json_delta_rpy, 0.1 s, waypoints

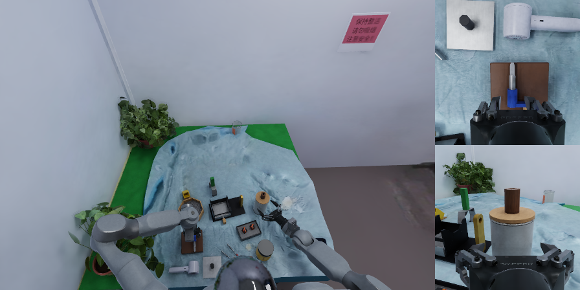R 548 -236 104, 84 49 -25, 50 -87 0, 102. L 384 191 60, 0 -1 -100, -5 100 -1, 45. Camera -54 47 1345, 67 -1 -75, -5 -100 -2

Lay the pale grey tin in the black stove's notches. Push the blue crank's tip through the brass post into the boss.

{"right": {"position": {"x": 21.9, "y": 12.9, "z": -5.7}, "rotation": {"roll": 0.0, "pitch": -0.1, "yaw": -0.1}}, "left": {"position": {"x": -0.2, "y": 1.1, "z": -16.8}, "rotation": {"roll": 0.1, "pitch": 0.1, "yaw": 0.1}, "grip": 0.43}}
